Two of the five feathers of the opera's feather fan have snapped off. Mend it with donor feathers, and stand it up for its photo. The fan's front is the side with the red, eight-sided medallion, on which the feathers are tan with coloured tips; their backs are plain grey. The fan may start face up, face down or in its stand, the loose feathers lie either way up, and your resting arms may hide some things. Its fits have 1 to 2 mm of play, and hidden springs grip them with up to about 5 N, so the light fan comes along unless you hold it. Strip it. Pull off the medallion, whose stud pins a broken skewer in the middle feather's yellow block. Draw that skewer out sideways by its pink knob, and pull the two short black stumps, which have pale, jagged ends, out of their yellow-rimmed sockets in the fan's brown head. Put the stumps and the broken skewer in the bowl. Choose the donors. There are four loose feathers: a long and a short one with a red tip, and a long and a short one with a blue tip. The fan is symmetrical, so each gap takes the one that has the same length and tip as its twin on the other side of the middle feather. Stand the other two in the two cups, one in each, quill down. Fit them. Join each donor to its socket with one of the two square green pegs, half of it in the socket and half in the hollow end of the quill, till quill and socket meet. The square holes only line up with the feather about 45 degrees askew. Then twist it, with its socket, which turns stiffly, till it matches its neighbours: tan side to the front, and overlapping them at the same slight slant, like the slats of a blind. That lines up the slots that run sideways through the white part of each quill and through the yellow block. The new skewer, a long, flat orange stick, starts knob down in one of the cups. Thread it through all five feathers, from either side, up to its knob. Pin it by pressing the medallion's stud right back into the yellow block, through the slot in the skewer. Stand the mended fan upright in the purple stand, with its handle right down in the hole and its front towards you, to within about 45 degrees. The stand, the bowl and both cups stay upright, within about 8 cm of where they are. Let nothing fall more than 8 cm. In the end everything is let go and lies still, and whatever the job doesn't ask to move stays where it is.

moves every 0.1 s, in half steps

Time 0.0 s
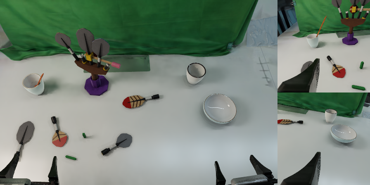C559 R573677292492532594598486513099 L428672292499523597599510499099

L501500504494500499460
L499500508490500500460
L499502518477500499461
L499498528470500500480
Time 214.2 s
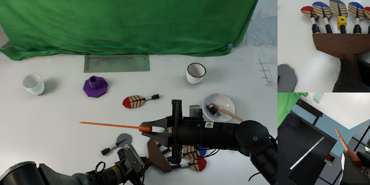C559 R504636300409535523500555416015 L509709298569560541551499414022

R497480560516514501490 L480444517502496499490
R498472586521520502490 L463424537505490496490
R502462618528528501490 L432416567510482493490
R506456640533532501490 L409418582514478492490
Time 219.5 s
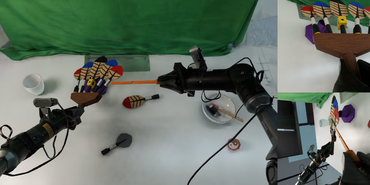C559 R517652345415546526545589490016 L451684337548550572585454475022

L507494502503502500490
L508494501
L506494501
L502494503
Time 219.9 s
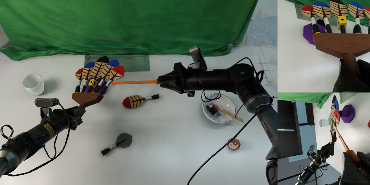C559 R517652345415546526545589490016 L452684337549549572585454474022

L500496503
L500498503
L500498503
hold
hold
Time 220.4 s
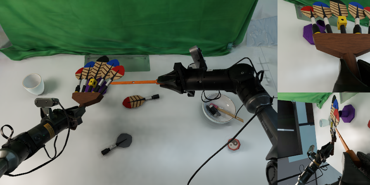C559 R517652345415546526545589490016 L452684337549549572585454474022

hold
L506496501
L510494497
L510492497
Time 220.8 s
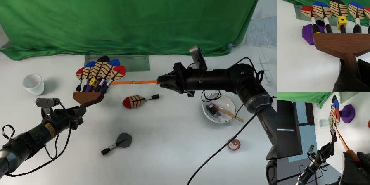C559 R517652345415546526545589490016 L453683337549549572585455473022

L510492497
L512492496
L511494495
L511494495
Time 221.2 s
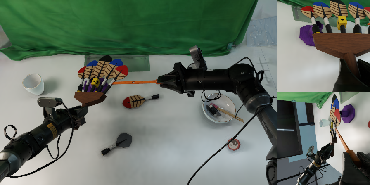C559 R517652345415546526545589490016 L455682336549549572585456472022

L512494493498500497490
L511496495
L512496493
L512494493
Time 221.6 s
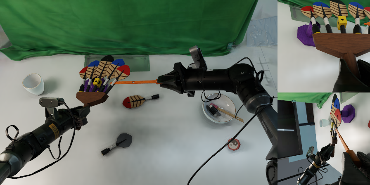C559 R517652345415545526545589490016 L457681336549549572585455472022

L511494495
L511496495
L512496493496498498490
L511496495
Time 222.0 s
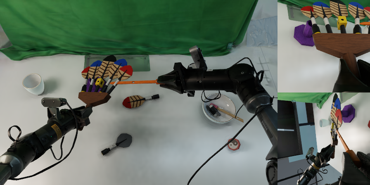C559 R517652345415545526545589490016 L459680335550549572585455472022

L511496495
L511494495
L509494496
L512494496
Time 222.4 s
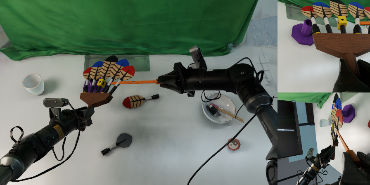C559 R517652345415546526545589490016 L461679334549549572585455473022

L512492496
L510494497
L506496498
hold
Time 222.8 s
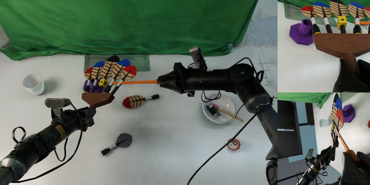C559 R517652345415546526545589490016 L462679333549550572585454473022

hold
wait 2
R495502504
R491504504
R488506504
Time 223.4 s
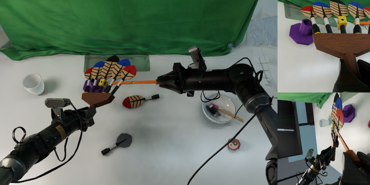C559 R517652345415546526545589491016 L462679333549550572585454474022

R486508505
R483510507
R486510508
R487508509
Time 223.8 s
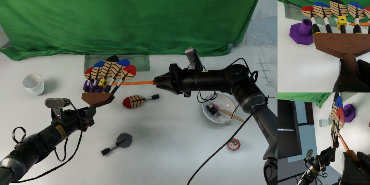C559 R515654345415546526545589490016 L462679333549550572585454474022

R485508511
R485506511
R484506509
R484508509
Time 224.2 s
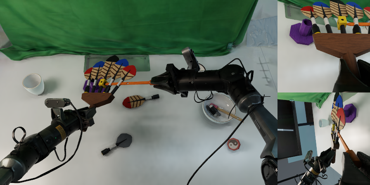C559 R512655346415546526545589490016 L462679334549550572585454474022

R487506509
R485508511
R484508509502500503490
R484508509
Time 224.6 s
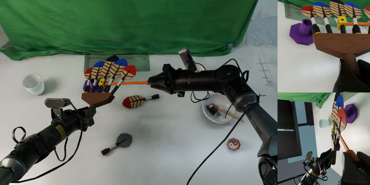C559 R510656346415545526545589491016 L462678334549550572585454474022

R486508508
R486510508
R486508508
R486508508
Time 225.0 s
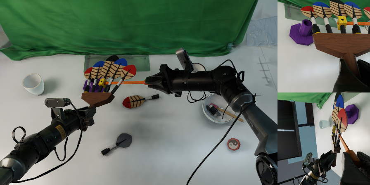C559 R508657347415545526544589491016 L462678334549549572585454474022

R484508509
R484508509
R484508509
R484508509
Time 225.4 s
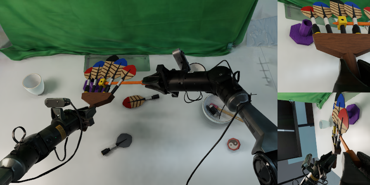C559 R506659348415545526544589491016 L462678334549550572585454474022

R486506508
R484506509
R484508509
R486508508
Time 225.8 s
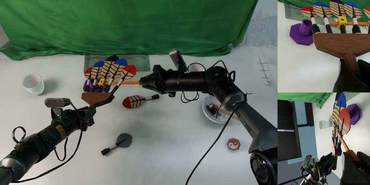C559 R504660349415545526544589491016 L462678334549550572585454474022

R484508509
R484508509
R484506509
R484506509
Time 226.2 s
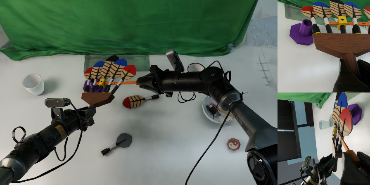C559 R502661349415545526544589491016 L462678334549550572585454474022

R484508509
R486508508
R486508508
R484508509
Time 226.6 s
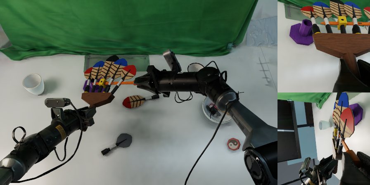C559 R500662350415545527544589491016 L462678334549550572585454474022

R484508509
R484508509
R484508509
R486508508
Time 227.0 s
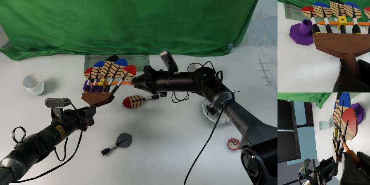C559 R497663351415545526544589491016 L462678334549550572585454474022

R486506508
R484508509
R484508509
R484508509501502502490
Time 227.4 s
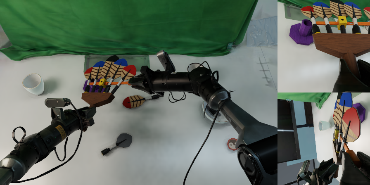C559 R495664351415545526544589491016 L462678334549550572585454474022

R484508509
R486508508
R485508506
R484508509
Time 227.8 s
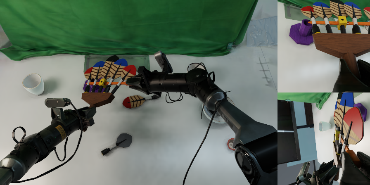C559 R493665352415545527544589491016 L462678334549550572585454474022

R484506509
R484508509
R484508509
R486506508
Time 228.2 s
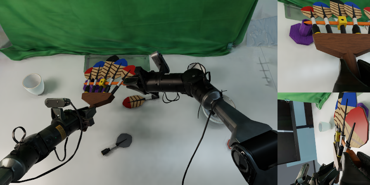C559 R491667352415545527544589491016 L462678334549550572585454474022

R490504507
R495502506
R496502505
R498500504
R498502504
hold
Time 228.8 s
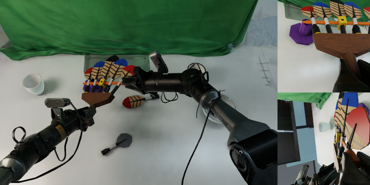C559 R490667353415545527544589491016 L462678334549550572585454474022

hold
hold
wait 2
R501500502502500499516
R501498502502500499516
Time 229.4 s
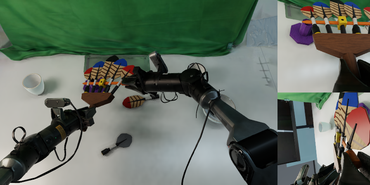C559 R490667353415544527544589491023 L462678334549550572585454474022

R500500500500500500512
hold
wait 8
R511494495 L514506495501504502490
R520488490 L526510488501510504490
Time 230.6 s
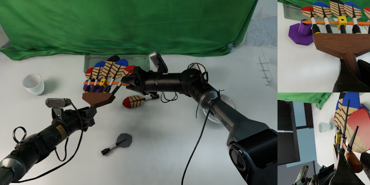C559 R490667353415545527544589491030 L463678333550549571585455472022

R537478483502500499500 L555522474504524509490
R552466479 L576536462506532515490
R550466481 L599548442510546520490
R540462483506498501500 L617566419514558529490
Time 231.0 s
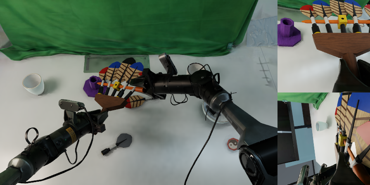C559 R498666350416547527546588489030 L475679329558548566581460458022

R521462492507500502500 L625578396517568537490
R506464495507500502500 L626584381522574541490
R496472498505500504500 L625580366531582542478
R494478502 L625572356540590540476
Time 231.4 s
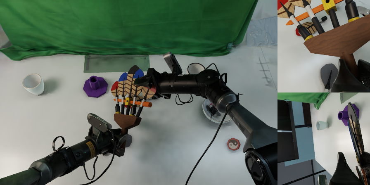C559 R501664349416547527546588491031 L491692315566556551572474435022

R494480502 L607566365543586535477
R492480503 L593566373542580531480
R497486502 L536584427518538521500
R501494502 L501592464503512515500
